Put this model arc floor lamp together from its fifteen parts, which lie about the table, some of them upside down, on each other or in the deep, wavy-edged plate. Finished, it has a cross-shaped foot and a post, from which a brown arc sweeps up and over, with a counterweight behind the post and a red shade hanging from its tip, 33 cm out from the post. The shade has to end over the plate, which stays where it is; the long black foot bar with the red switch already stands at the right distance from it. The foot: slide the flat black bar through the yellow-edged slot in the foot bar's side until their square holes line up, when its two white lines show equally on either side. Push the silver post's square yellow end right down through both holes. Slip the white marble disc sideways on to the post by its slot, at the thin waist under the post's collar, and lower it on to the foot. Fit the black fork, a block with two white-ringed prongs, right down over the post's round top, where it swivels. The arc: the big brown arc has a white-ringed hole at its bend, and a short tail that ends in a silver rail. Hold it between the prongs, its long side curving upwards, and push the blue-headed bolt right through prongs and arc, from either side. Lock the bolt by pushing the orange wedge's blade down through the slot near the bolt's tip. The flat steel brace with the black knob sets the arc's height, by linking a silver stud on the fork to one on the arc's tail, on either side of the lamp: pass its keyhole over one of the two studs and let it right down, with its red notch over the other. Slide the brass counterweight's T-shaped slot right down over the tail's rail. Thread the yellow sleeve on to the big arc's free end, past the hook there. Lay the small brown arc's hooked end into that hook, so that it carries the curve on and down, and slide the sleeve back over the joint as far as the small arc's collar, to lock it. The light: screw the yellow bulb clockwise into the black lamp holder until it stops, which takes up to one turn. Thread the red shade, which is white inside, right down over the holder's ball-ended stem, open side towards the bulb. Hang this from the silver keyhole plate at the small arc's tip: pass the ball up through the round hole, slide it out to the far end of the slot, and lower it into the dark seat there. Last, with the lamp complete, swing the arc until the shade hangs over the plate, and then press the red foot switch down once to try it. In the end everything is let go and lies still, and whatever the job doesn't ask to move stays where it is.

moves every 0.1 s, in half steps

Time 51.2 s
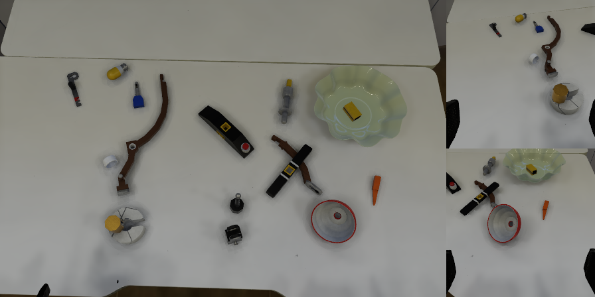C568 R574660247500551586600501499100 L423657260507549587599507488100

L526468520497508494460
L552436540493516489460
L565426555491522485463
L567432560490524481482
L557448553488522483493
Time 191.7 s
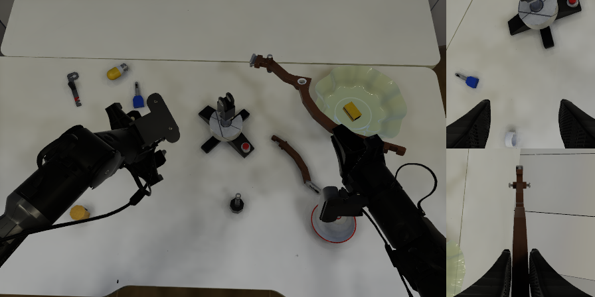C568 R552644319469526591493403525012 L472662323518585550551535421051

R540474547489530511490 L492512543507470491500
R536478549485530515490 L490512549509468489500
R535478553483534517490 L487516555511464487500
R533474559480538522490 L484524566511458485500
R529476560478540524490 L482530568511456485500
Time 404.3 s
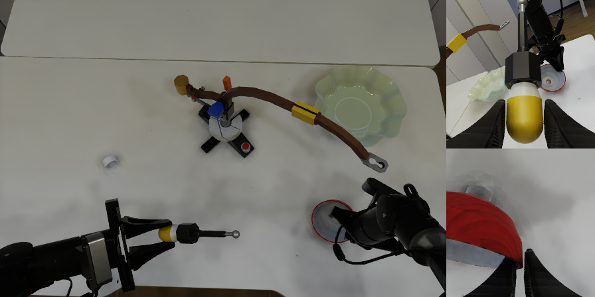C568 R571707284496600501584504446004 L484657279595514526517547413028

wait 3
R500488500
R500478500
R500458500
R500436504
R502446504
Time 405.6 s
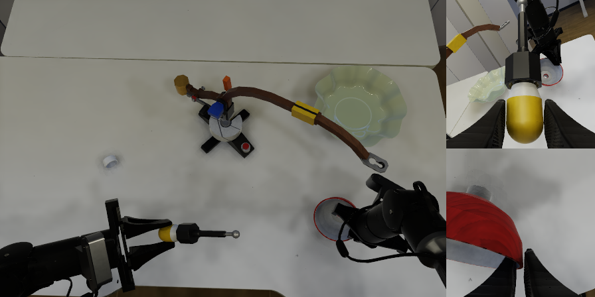C568 R571700284496600500584504446004 L484657279595514526517547413028

R502488504
R500492502
hold
hold
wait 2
R483500491 L500500500500500498490
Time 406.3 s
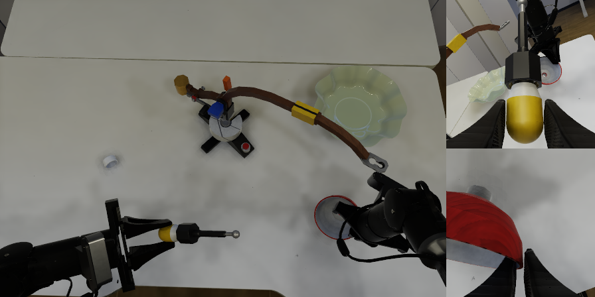C568 R571699285496600501584504446004 L484657279595514526517547413028

R466500481
R453502470
R451506464
R451508462
R451508464
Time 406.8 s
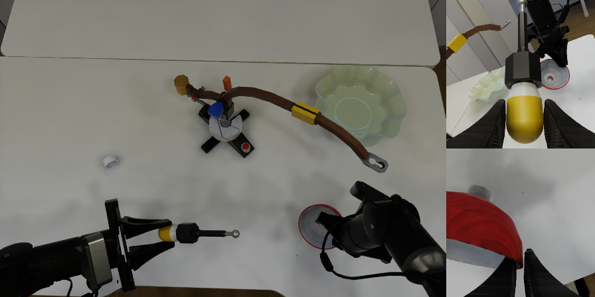C568 R562698280496600501584504446004 L484657279595514527517547414027

R455486492514496505497
R460464522529492510497
R463444541539488513497 L508480503489494487490
R462438545543486514497 L515462507480488476490
R458432548545484514497 L517450509471486466490
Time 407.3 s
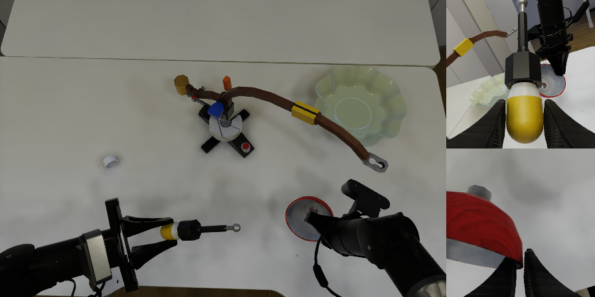C568 R554689283490597521587519454004 L485654279595507529524540411027

R454426552545484514497 L513446509469484465490
R454424550543484514497 L509450509469486467490
R454422548543486514497 L505454510469488469490
R465440537533488511497 L503468508478490476490
R465438535531490509497 L501472506478492478490
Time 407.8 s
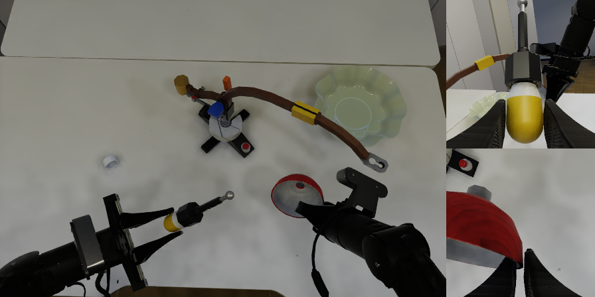C568 R546676291479588543588536469004 L487645281593492537538515409027

R463432537533488511497 L500472504476492476490
R465438537531490509497 L500474502478494480490
R463432537533488509497 L498474504476494478490
R461426537535488511497 L498474504476494478490
R465430533533490509497 L498476502478494480490
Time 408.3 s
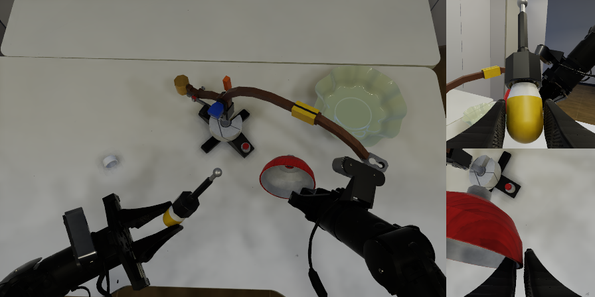C568 R539664297471576557587546483004 L487639282589484543543494410027

R463426533535490511497 L496478504476496478490
R461422534535490511497 L494478505474496476490
R463424531535490509497 L494480503476496478490
R459420532535490511497 L494478501476496478490
R457418534535490511497 L492480501476496478490
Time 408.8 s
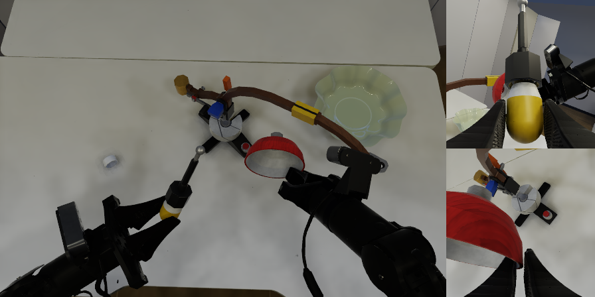C568 R532651303462562569585553499004 L486635284584478550543472414027

R461420532535490509497 L494484503476498480490
R459420532535490509497 L492486503476498478490
R457422532535490509497 L492486503476498478490
R457424532533492509497 L492486501476500478490
R455426534533492509497 L492486501476500478490
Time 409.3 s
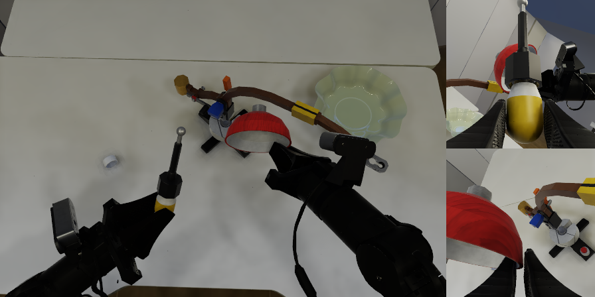C568 R523635308453543577581557517004 L484633285578474556539451422027

R451428534533492509497 L492490499474500478490
R453430534533494509497 L492492499476500480490
R449432535533494509497 L492494501474500478490
R447432535535496509497 L492494501474500478490
R447436535533496507497 L492494501476500480490
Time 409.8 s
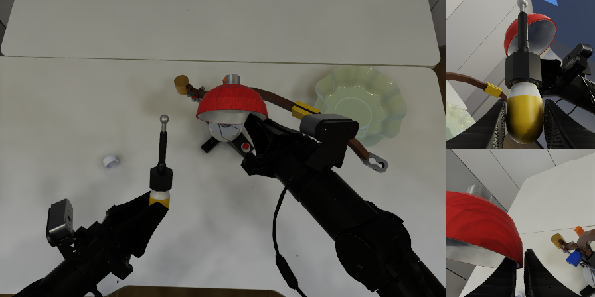C568 R514623313447525581576556532004 L482632286574472562532434432027

R443440535535498509497 L496496498485502487490
R439442535535500509497 L500496496492502495490
R441448533535500507497 L501496492
R434462532535504505497 L503496492
R434474528535506505497 L503496492
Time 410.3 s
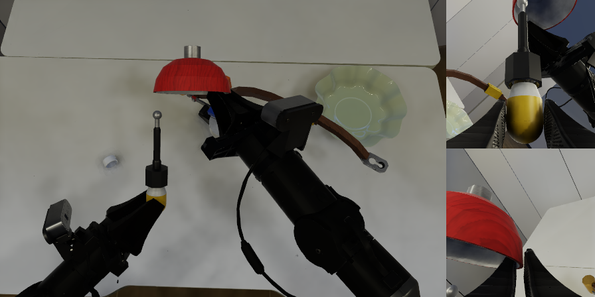C568 R501613318444504583572552546004 L481632287571473565529427438027

R438484525532508503497 L505496492
R464490519522506502497 L503496494
R479504508516506501497 L504498496
R488514499512508501497 L502496498
R490522495512508499497
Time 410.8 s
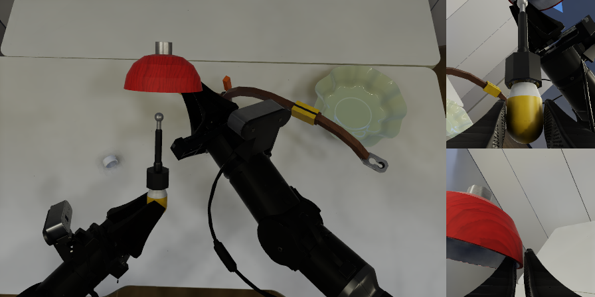C568 R492611320446491583572546552004 L481632286572473564528427438027

R490530495510506497497
R492532499506506497497
R494528499506506497497
R494524499506506497497
R496524500506506497497
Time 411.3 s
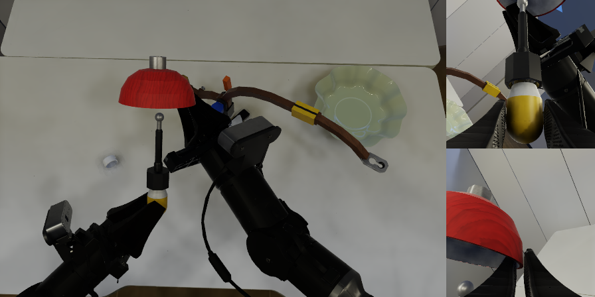C568 R490615318447488584573544552004 L481632286572473564528427438027

R494526501506504497497
R498522502504504498497
R500518504
R500512504
R500512504
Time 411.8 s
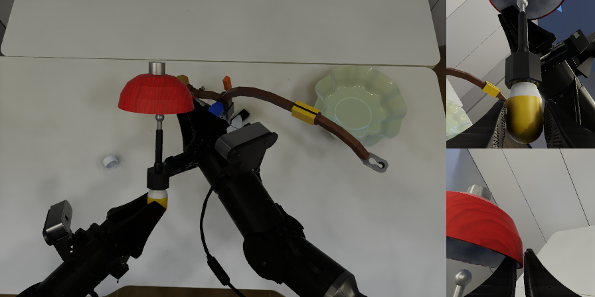C568 R489616317448487584573543552004 L481632286572473564528427437027

R500512504
R500512504
R498510504
R498506504
hold
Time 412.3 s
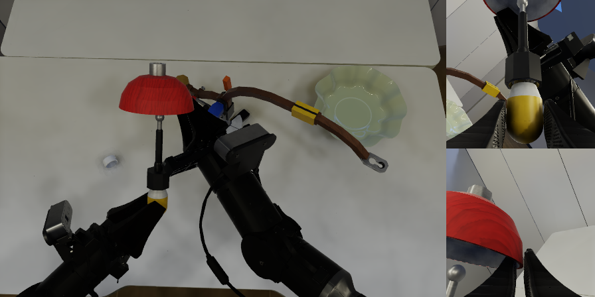C568 R489618318448487585574543552004 L481632286572473564528427437027

hold
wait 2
R504500500502502500497
R508500501502502502497
R506502501
hold
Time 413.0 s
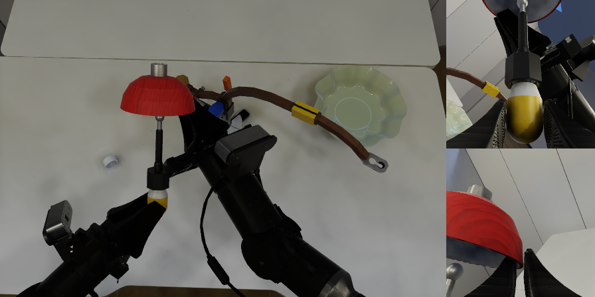C568 R490618318449486585575542552004 L481632286572473564528427437027

hold
hold
hold
R501506492
R501512484
R500516480
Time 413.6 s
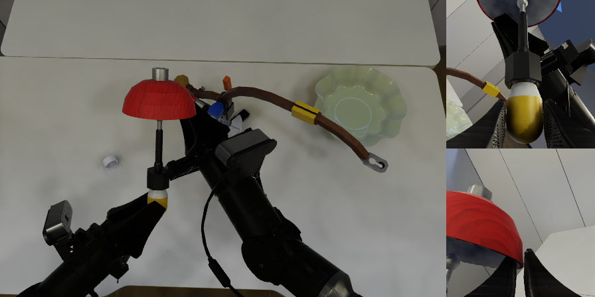C568 R490620317449486585575542551004 L481632286572473564528427437027

R500512476
R502506476
R506502479501502506497
R508498481501504506497
R509496483
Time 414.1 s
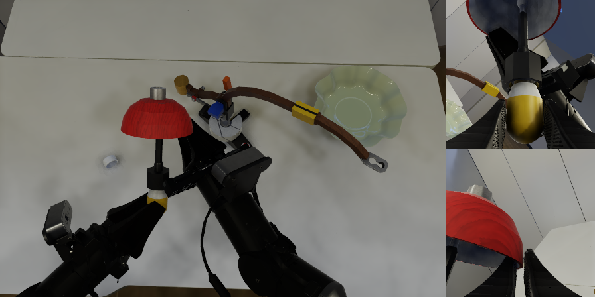C568 R489625313449487585575542551004 L481632286572473564528427437027

R507496485
R507496485
R507494487
R507490491
R508488495
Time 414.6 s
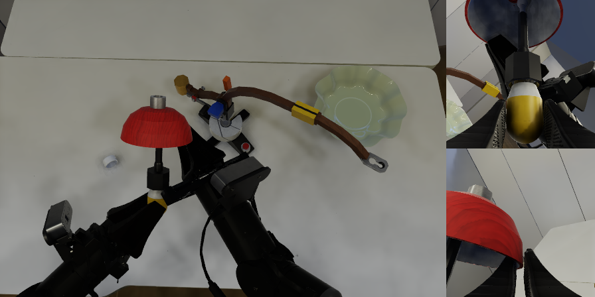C568 R488626311449487585575543551004 L481632286572473564528427437027

R510486495
R510486497
R508486497
R506488497
R504494500
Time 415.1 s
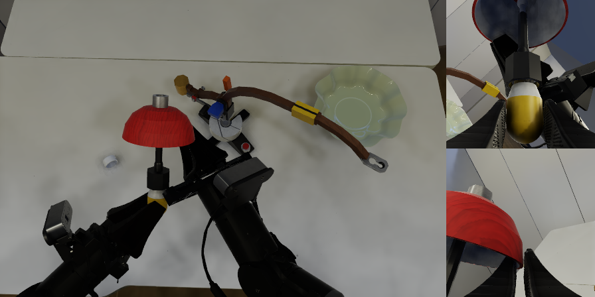C568 R489625310450486586575543551004 L481632286572473564528427437027

R502496500
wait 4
R502500500500498500497
R502502496
R497506490
R495510490
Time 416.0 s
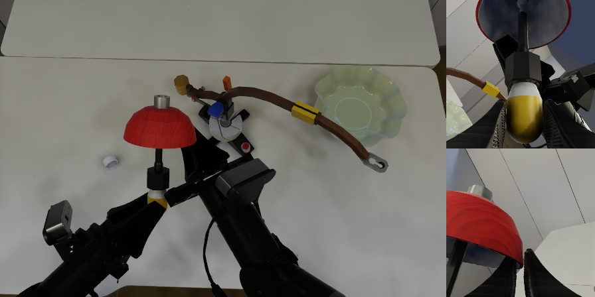C568 R490625310450486585575543551004 L481632286572473564528427437027

R497508490
R497508490
R499508492
R501508492
R501508492
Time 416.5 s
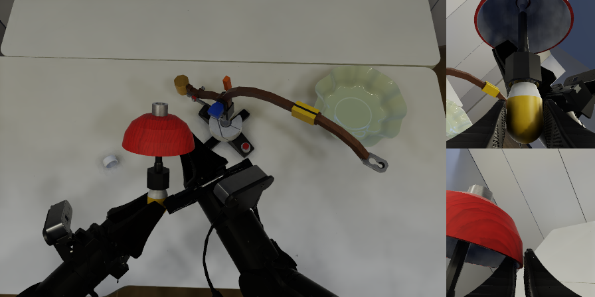C568 R489626308449486585574543552004 L481632286572473564528427437027

R501506494
R500504496
hold
hold
hold
R499510492
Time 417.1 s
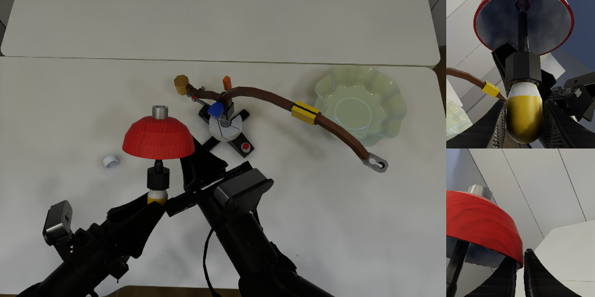C568 R489627307449486585574543551004 L481632286572473564528427437027

R498518482
R498524476
R498526474
R498526474
R496526474
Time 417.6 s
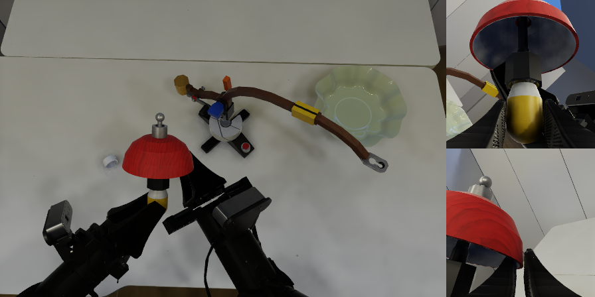C568 R489631302449485585574543552004 L481632286572473564528427437027

R496526474
R496528474
R496522482
R497520486
R497518488
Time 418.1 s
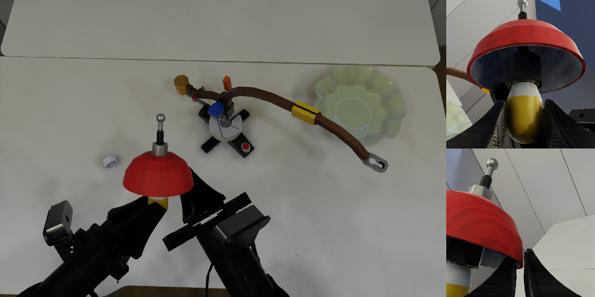C568 R489634297450485585574543551004 L482631286573473563528428437027

R495520486
R495518488
R495516490
R495516492
R495516490
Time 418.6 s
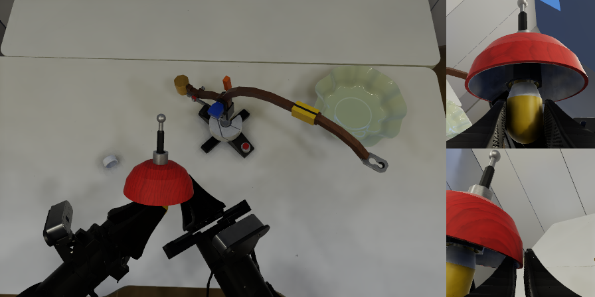C568 R489636295450485585574543551004 L482631285573473563528428437027

R493518491
R493518491
R491516493 L498502502
R492516495 L496502504
R492516495 L496502504
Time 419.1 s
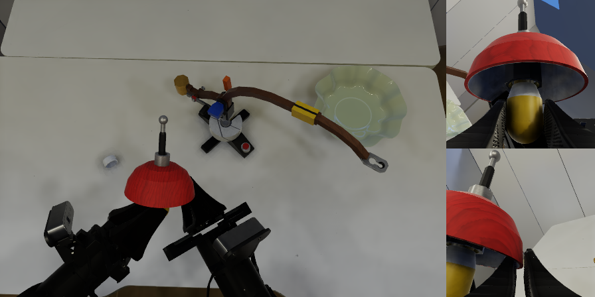C568 R489636294451484586574544551004 L482631285573473562528428436027

R492516495 L496502504
R492516495 L496502504
R492516495 L496500504
R492514497 L496500504
R494510497 L498498504
R494508497 L498496502
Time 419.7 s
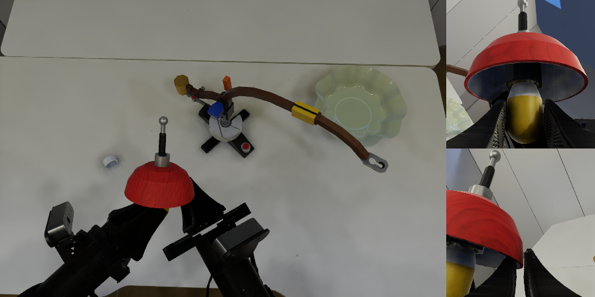C568 R489637294451484586574544550004 L482632285573474563528428437027

R494508497 L498496502
R496506496 L498496502
L500496502
R502496504 L504496496
R502496502 L504496496
R502496502 L504496498
R502496502 L504496498
R502496502 L502496498
R502496502 L502496496
R500496502 L502496496
L502496498
L502496498
R500498502500498502514 L502496496
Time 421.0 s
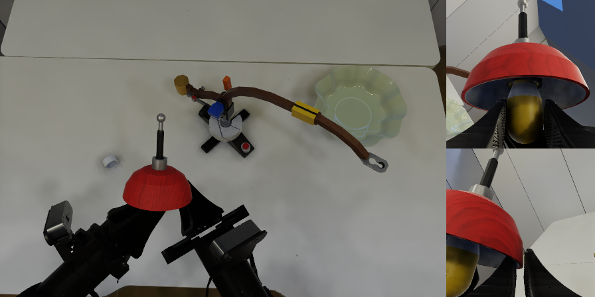C568 R488639294450485585574543551004 L481632286572474564529427438027

R500498502500498502514 L502498498
R502498502498500502510
R504498502 L502506496
R504498502 L504508496
R506498503 L504508496
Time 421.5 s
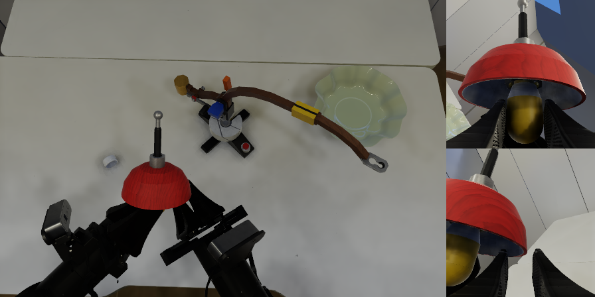C568 R487639293448486584574542553017 L481631286571472564528427437027

R504496504 L502508496
R504496502 L502508498
R502496500 L502508498
L502506498
L502504498
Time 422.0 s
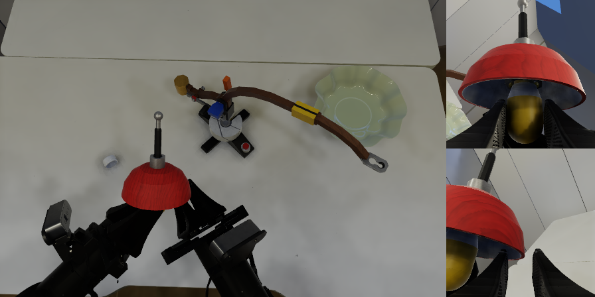C568 R488639293449486585574543552017 L481631286572472564528427437027

hold
hold
hold
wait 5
R516504477
R532508451
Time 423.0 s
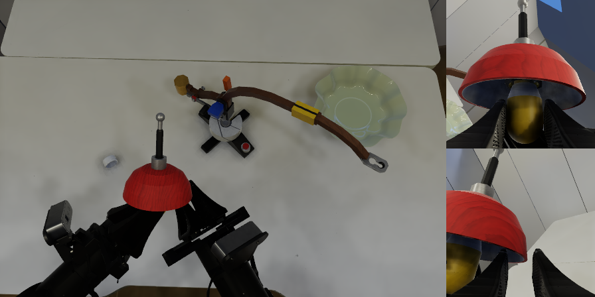C568 R489638291449485585573544552017 L481632286572473564528427437027

R539514440
R558510469494508499500
R576502497488514499500
R577500513486516499500
R580506517482516500508 L516498501509504507490
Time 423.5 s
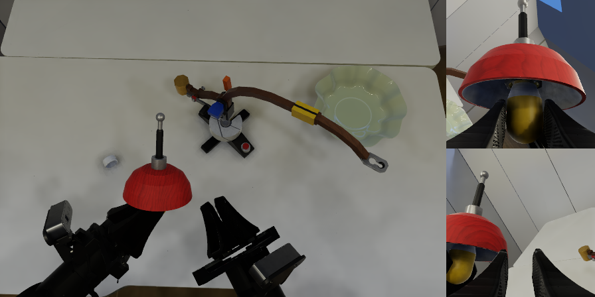C568 R501636286455487588574550545018 L482632286572473564528428437027

R582510517478516500508 L532496499517506515490
R576512516478514500500 L540494501520508518490
R577514509476512502500 L544494502522508520490
R581516503474510504500 L547494504524508522490
R574516502476508504500 L543498506522508520490
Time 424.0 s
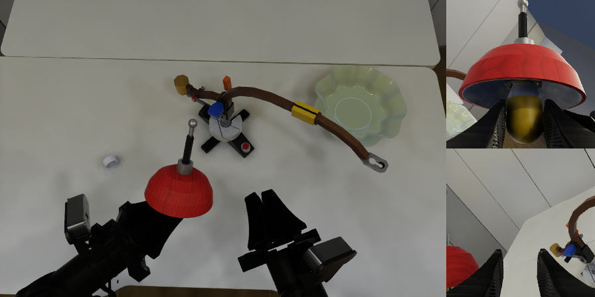C568 R518634288465498594574561529024 L490631285579475555533441426027

R574518492475504508500 L545502506522508522490
R575520483475502512500 L549506508524510524490
R561520483479500510500 L541506507520508520490
R558518475479496514500 L543508508524508522490
R559516465478492520500 L547510510526508526490
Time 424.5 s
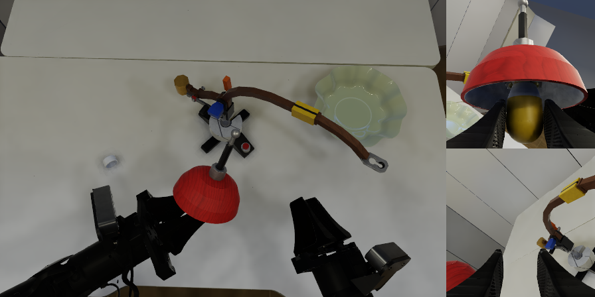C568 R533634285467506594565574518024 L499633285587480546535458416027

R540516470483492514500 L553514513531510529490
R515518483490494503500 L553520511533512531490
R497518494496496496500 L551524514533512529490
R494516499497496494500 L549526514533512529490
R494514499499496494500 L546530518533512529490
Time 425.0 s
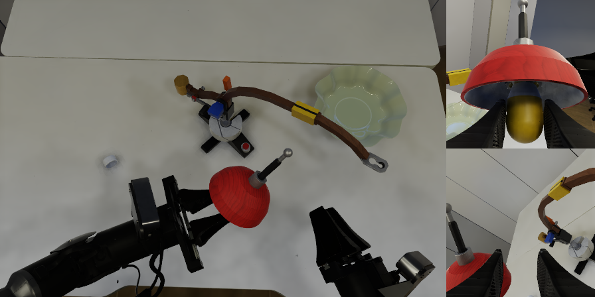C568 R538634282466508594559579515024 L508637286593489535533483407027

R492514499499496494500 L542532518535512529490
R494510499500496496500 L536534519532512525490
R496504498 L530530520528510522490
L524526518522508518490
L515514515513504511490
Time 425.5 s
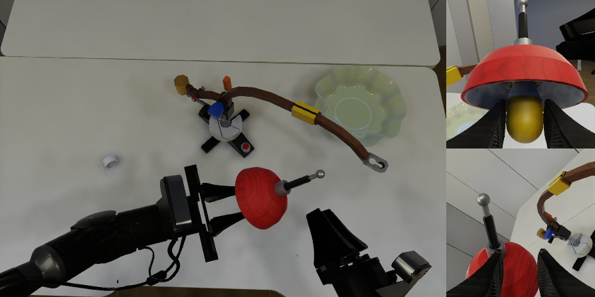C568 R537635282464509593560578516024 L516644289597500524524510403027

L511512515511502509490
L509512515511502507490
L510514517511502509490
L509514515509502509490
L509514515509502509490
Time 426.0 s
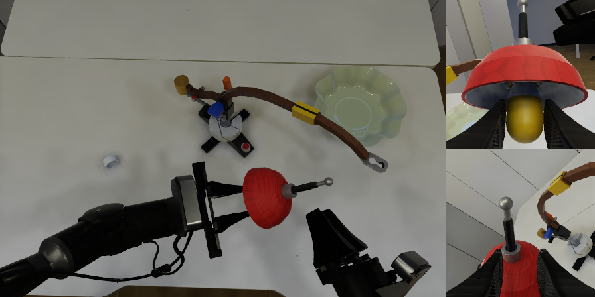C568 R537635282464509593560578516024 L518646290598504521520520404027

L509514515509502509490
L505510516506500505490
L503504514
L501500512
L499498512
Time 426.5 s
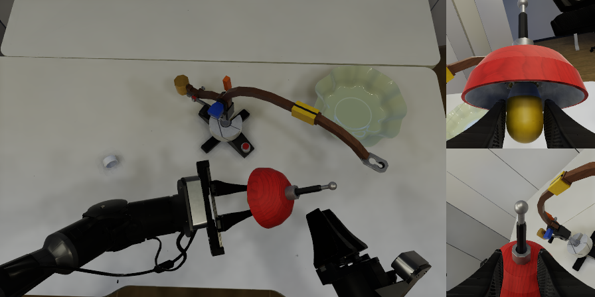C568 R537635282464509593560578516024 L519648290598507520518525405027

L499500510
L499500510
L501500508
L501498506
L500500504
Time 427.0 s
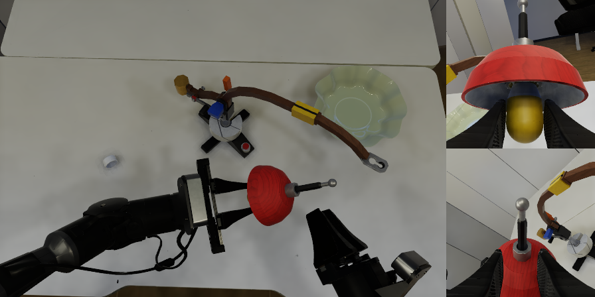C568 R537635282464509593560578516024 L519648291598507521518525405027

hold
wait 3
R493504515
R488506527
R488508525
R484508523
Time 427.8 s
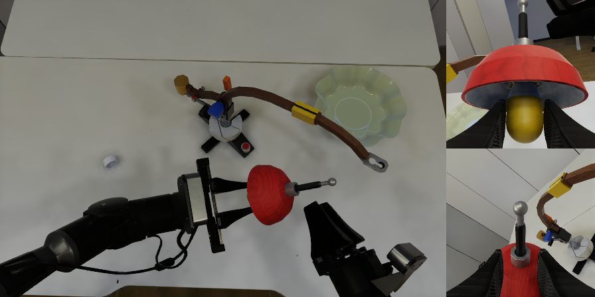C568 R537636285464509593561578516024 L519648291598507521519524405027

R484504525
R486502527
R488498521500500504500
R490496519
R490496519
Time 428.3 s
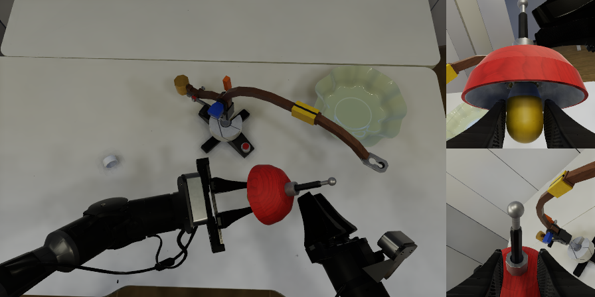C568 R535637288464509593561578516024 L519648292598507521519524405027

R491496515
R489494515
R490494519
R491494517
R493496511500500504475
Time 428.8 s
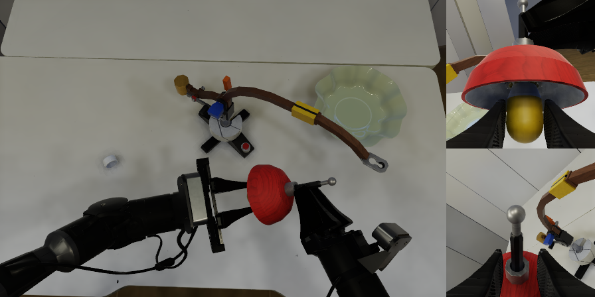C568 R534637291464509593561578516017 L519648292598507521519524405027

R495496506500500504475
R497496506500502502489
R499496506500502502492
R498496504500502502492
R498496504500502502492
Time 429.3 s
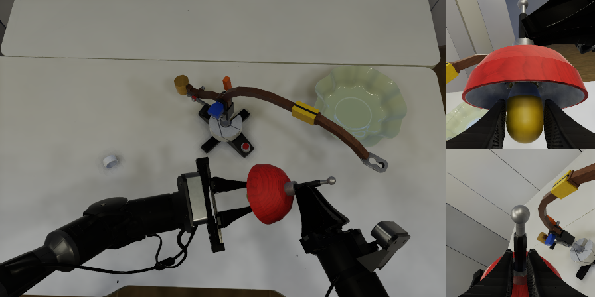C568 R533637291463509593560578516008 L519648292597507521519524405027

R498496504
R502496504
R502496502
hold
hold
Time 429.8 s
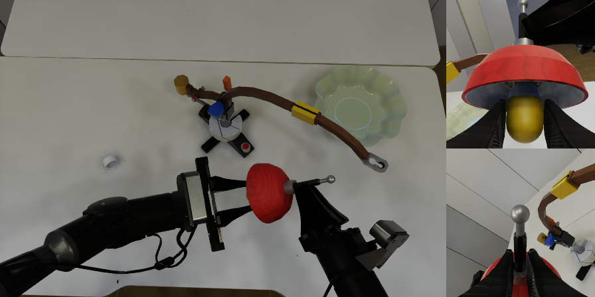C568 R533637292464509593560578516008 L519648292597507521519524405027

hold
hold
L500498498500502500514
L500498498500502500514
L500500498500502500509
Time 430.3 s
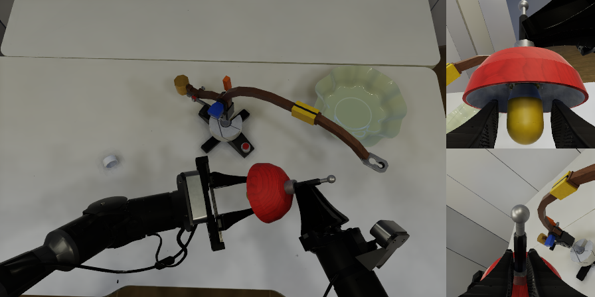C568 R533637292464509593560578516008 L519648292597506521519524405039

hold
hold
hold
hold
hold
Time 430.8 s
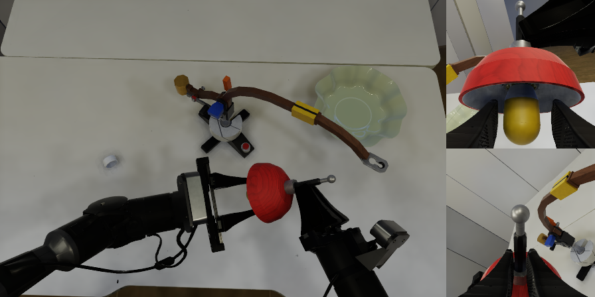C568 R533637292464509593560578515008 L519648292598506520518524405039

hold
hold
L478498496
L455496492
L438496485
L434496482
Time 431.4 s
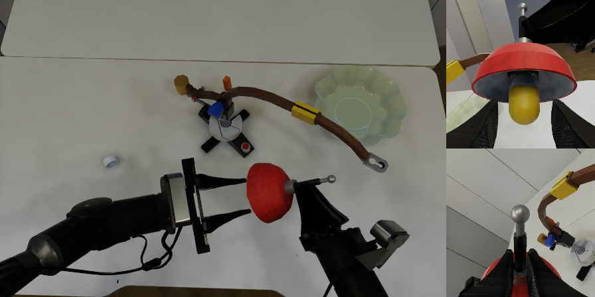C568 R533637292464509593560578515008 L512647291598506521519524405039

R528490494508508499492 L457498486
R557480487516518501492 L479500492
R563482485518520498492 L494502497
R577498483516526495492 L498502496
R583514483511530491492 L498502496
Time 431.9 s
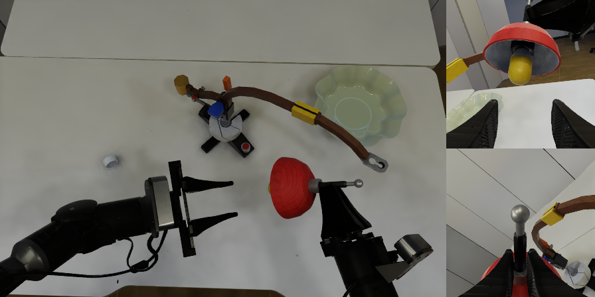C568 R543634290476500597563576515008 L509647290598506520518524405039

R575522485507528491492 L498502496
R544544500495518486492
R513566515483510483492
R496576518478504482492
R488588527474504476492
